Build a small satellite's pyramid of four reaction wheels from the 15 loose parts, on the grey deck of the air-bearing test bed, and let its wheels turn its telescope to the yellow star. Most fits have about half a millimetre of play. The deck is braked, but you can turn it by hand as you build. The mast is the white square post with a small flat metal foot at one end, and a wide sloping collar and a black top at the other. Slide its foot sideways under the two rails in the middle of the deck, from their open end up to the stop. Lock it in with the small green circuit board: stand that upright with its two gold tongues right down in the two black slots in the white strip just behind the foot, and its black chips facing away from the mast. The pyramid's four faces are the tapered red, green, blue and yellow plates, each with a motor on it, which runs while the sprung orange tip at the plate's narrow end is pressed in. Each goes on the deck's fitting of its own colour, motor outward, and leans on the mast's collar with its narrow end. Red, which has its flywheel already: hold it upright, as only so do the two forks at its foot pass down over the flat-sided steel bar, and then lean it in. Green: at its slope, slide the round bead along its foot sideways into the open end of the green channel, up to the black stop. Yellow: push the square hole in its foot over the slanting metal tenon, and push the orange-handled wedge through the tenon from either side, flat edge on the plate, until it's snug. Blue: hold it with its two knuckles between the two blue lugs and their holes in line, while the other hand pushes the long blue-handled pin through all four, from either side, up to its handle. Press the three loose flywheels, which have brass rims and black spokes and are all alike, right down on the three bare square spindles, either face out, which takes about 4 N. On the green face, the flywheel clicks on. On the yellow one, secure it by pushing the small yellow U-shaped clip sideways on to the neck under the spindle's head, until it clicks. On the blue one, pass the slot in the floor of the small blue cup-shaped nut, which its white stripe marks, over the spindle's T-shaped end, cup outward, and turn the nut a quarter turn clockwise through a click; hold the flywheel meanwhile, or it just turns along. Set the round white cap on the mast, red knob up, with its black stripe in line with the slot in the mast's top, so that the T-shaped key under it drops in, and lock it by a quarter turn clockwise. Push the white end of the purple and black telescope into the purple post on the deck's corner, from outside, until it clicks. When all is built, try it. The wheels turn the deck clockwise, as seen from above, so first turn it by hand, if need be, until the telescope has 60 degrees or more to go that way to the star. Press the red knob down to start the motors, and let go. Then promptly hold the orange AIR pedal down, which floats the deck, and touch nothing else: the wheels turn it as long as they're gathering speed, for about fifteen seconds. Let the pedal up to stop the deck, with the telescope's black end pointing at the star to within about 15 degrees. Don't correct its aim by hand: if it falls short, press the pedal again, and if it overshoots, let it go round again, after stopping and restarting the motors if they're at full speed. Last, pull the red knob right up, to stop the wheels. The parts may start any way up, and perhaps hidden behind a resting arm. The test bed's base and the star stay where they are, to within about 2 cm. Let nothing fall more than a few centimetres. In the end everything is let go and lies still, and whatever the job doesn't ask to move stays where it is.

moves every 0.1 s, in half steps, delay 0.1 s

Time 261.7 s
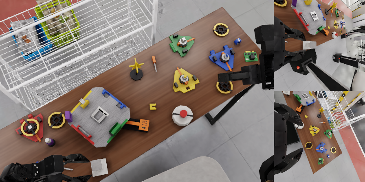C569 R580719349473590533596522520098e650666273 L465746276569571514521499402041e416664188

hold
hold
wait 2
L514512503499500497500
L529524508
L531530504499500497500
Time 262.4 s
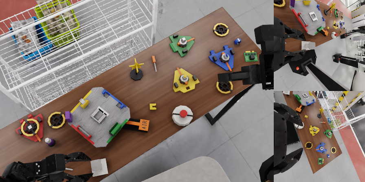C569 R580719349473590533596522520098e650666273 L468746278569570515521500402041e416665189

L524528499
L518522499
L515518500
L507512499500500500466
L501506498498500499466
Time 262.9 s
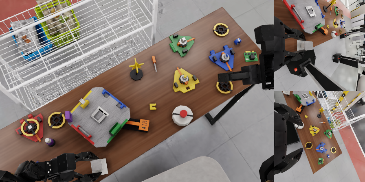C569 R580719349473590533596522520098e650666273 L473751279570570515521500402038e417669191

L497504497498500499473
L499504497498500499489
L499502497500500500488
L499502497500500500488
L499484497
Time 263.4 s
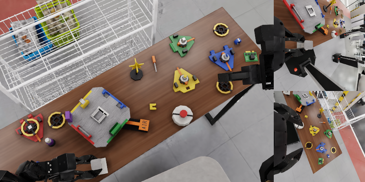C569 R580719349473590533596522520098e650666273 L473751279570569515521500402020e417669191

L499466497
L499442502
L500430504
L500436504
L501444503
